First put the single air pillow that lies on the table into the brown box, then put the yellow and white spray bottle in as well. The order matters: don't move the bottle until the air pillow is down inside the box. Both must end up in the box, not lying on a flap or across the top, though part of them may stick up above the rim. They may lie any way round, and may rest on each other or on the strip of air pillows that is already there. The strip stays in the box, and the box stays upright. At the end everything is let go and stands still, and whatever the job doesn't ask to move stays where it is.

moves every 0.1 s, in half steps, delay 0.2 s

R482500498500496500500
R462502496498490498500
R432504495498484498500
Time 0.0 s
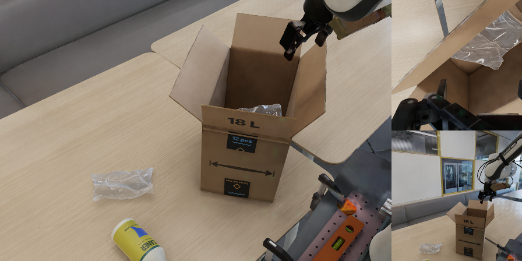C545 R558622433493597523415506448084e616516321

R408504496496478496500
R382504498494472495500
R361506500494468495500
R341510499493462493500
R329512500491458493500
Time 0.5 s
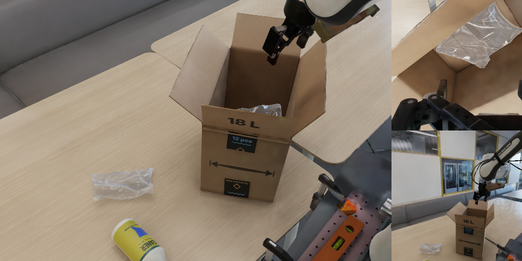C545 R546622430493597522422508438084e614515326

R321516501491454491500
R319518501491454491500
R321524499489454489500
R322528495489454487500
R324536494489454487500
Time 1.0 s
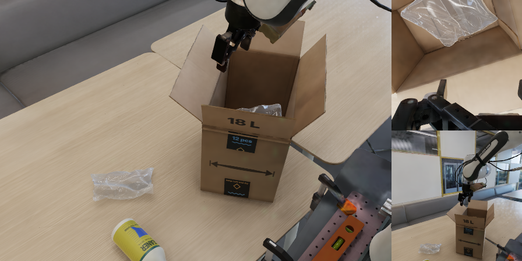C545 R519624428491598519439509421084e602513339

R324544492489454487500
R329562486489454489500
R335576483487454489500
R347596480487454489500
R360610477487456491500
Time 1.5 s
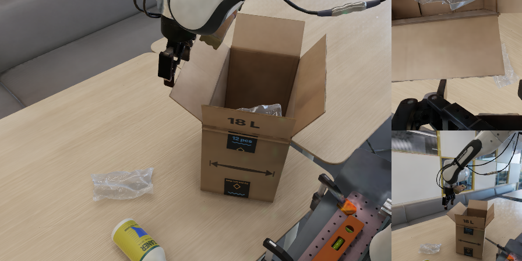C545 R488630424493599513464510407084e581517353

R372624475489458491500
R382632474489460491500
R390632474491464493500
R396628479493464493500
R405620484496468496500
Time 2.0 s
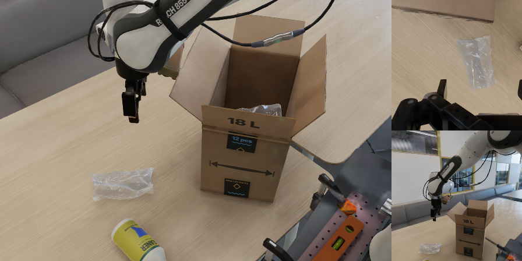C545 R463653416497600504493504400084e559531365

R413612489498470496500
R422604494498474498500
R430596497500476498500
R443586502500480500500
R453580507502486500500
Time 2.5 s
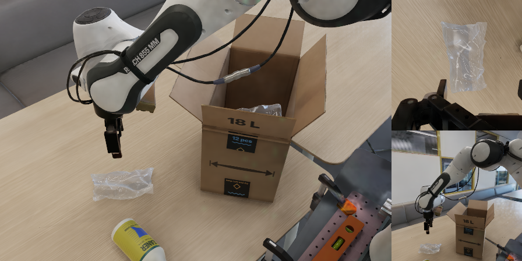C545 R451674410500600500509500400084e545547371

R465568510502490502500
R470558513504492502500
R476536514504494502500
R479518512504494502500
R481504512504494502500
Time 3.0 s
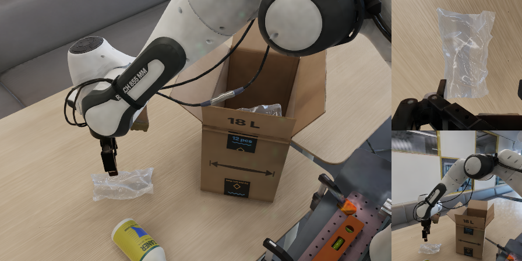C545 R446690409501600498516498401084e538559374

R483496512504496502500
R485496510504496502500
R487498509504496502500
R489500507
R491502505
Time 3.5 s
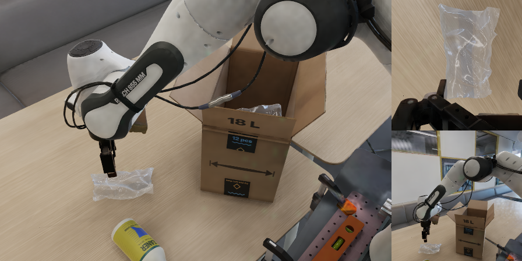C545 R444691409501600499517499401084e537561374

R496504504
R498502504
hold
hold
hold
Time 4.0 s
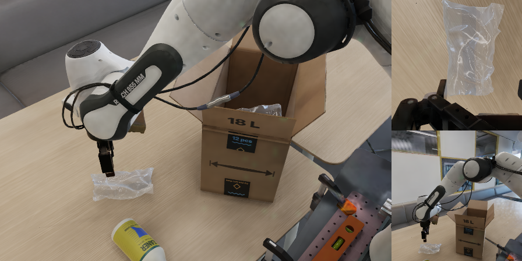C545 R443691410500600500518500402084e537562374

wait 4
R500514500
R498530504
R496552504
R493570505
R493580505
R491584505
R491578505
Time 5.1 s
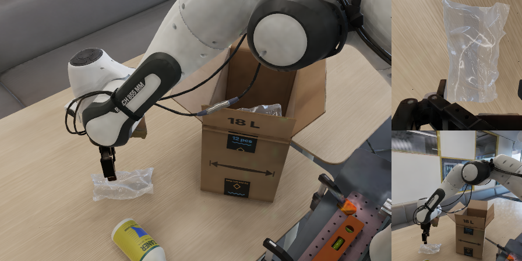C545 R443698411500600500518500402084e535566375

R491570505
R489558505
R489550505
R489540505
R492534503
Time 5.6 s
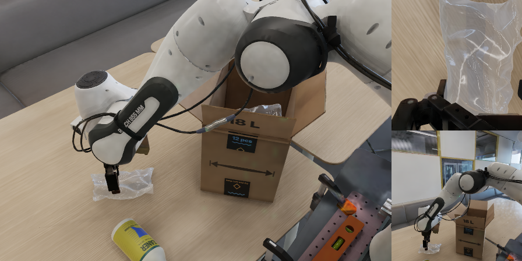C545 R444710411501600500518500402084e533575376

R494522503500500500460
R494514503500500500460
R494506503500500500460
R496504504500500500460
R500506502500500500460
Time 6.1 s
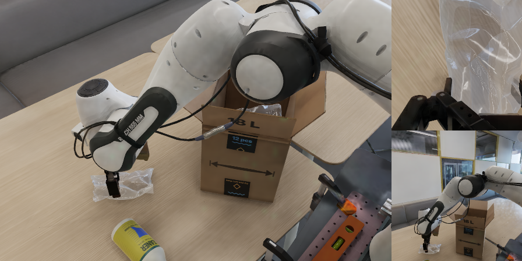C545 R443716411500600500519500402066e531580376

R504508498498500498460
R504510498498500498460
R504510498498500498468
R506510497498500498478
R506508497498500498478
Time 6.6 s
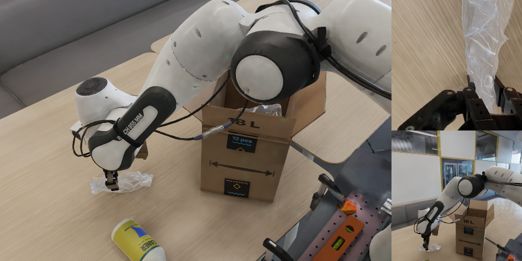C545 R442715411500600501519501402022e531580376

R506508497498502498478
R506508497
R506508499
R506508499
R506508497
R506492497
R506478499
R506446497
R506414497
R506384497
R511362493
R517364490
